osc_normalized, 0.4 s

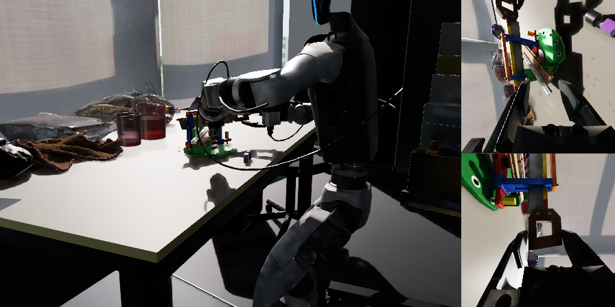R 298 -102 99, 96 26 0, 0 -1 100, 52. L 287 124 96, 45 -66 -60, -53 34 -78, 42. Camera -254 1065 312, 44 -86 -26, -89 -46 0

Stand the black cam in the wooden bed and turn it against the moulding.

[0.000, 0.000, 0.000, 0.000, 0.000, 0.000, 0.71, -0.089, -0.031, 0.003, 0.194, -0.401, -0.498, -0.01]
